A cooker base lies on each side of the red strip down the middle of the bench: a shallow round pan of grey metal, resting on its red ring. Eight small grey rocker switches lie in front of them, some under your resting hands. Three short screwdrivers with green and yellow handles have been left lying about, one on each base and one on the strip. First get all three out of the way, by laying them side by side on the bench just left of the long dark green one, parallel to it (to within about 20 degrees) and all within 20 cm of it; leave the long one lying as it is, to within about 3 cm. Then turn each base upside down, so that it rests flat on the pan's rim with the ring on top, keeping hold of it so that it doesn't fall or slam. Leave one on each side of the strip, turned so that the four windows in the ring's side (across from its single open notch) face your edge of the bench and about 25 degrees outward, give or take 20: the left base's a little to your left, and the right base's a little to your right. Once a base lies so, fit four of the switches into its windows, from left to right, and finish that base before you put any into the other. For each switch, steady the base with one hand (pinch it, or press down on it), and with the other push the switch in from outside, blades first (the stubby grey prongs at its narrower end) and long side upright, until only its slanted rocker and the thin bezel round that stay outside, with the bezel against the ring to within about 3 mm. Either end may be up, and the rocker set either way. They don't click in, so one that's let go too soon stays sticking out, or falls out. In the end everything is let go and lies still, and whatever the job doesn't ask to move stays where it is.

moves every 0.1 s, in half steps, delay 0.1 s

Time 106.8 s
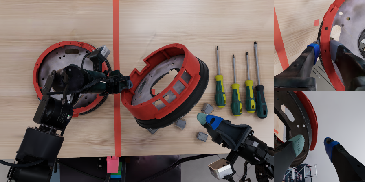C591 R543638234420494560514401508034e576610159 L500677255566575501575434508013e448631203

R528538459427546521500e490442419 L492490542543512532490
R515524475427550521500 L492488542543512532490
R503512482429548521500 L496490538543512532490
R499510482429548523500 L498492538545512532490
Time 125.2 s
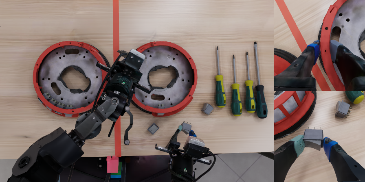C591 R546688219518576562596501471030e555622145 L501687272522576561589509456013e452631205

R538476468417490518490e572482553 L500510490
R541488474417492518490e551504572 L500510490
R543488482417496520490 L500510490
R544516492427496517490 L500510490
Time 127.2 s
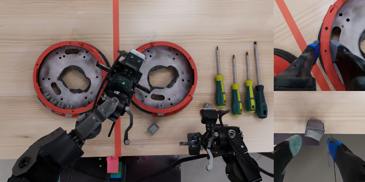C591 R557692206504595470598502519042e575617178 L501687272522576561589509456013e452631205

R502478502504410500500e521466523 L500510490
R508476504504408498500 L500510490
R506476506506408500500 L500510490
R504478504506414500500 L500510490
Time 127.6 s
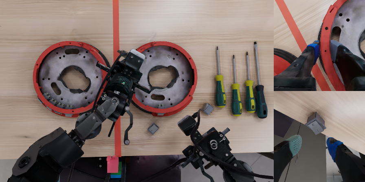C591 R556689206519596480567502574042e578612180 L501687272522576561589509456013e452631205

R504480500504416500500 L500510490
R502484498502436500500 L500510490
R504488498500458498500 L500510490
R506494500500480498500 L500510490
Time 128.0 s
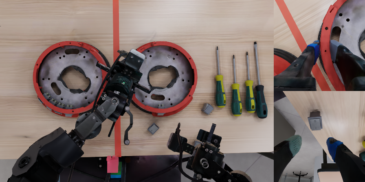C591 R556686206525597492527501596042e580609180 L501687272522576561589509456013e452631205

R504496500500494500500 L500510490
R504498502 L500510490
R504498500 L500510490
L500510490
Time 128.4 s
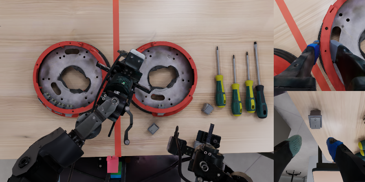C591 R556686206525597493525501597042e580608180 L501687272522576561589509456013e452631205

L500510490
L500510490
L500510490
L500510490
R500510500 L500510490
R500520500502498500500 L500510490
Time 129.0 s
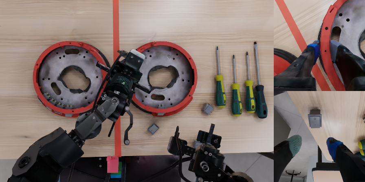C591 R557686206525597493524500597042e580608180 L501687272522576561589509456013e452631205

R500536500 L500510490
R496550498500498504500 L500510490
R494546494 L500510490
R496536494 L500510490
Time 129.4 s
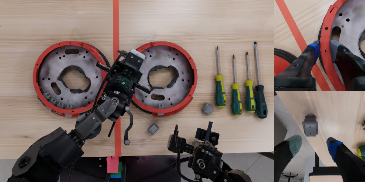C591 R557693207524597496523499597042e579611180 L501687272522576561589509456013e452631205

R494526496 L500510490
R496518496 L500510490
R496510498500500500460 L500510490
R496504498500500500460 L500510490
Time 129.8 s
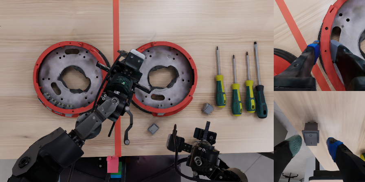C591 R557696207524597495523499597028e577613180 L501687272522576561589509456013e452631205

R496504498500500500473 L500510490
R496502498500500500477 L500510490
R496502498500500502477 L500510490
R496502498500500502477 L500510490
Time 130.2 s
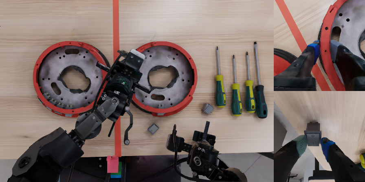C591 R557696207525597496522499598024e577613180 L501687272522576561589509456013e452631205

R494492498500502504490 L500510490
R494482496502504504490 L500510490
R486452493513514519490 L500510490
R488426493525522529490 L500510490
